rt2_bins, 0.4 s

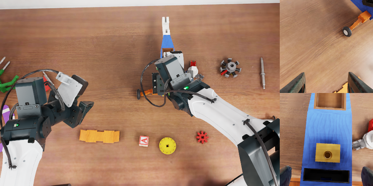R 381 -85 100, 60 2 -80, 3 -100 0, 81. L 282 183 182, 53 -46 -71, -59 -80 8, 50. Camera 24 20 904, 36 0 -93, -3 -100 -1

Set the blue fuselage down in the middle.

0 128 129 128 127 128 128 34 128 128 128 128 128 128 119
